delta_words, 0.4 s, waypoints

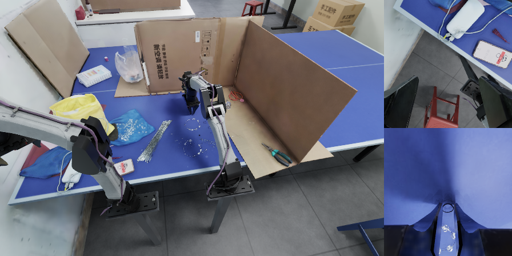R -1 774 831, -8 97 24, 95 -1 32, 16. L -526 463 315, -38 84 39, 71 -1 71, 87. Camera 793, 0 75 67, 100 0 0

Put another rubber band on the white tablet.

R left 3 up 38 away 7 tipaway 4 tipleft 2 close 5 L right 0
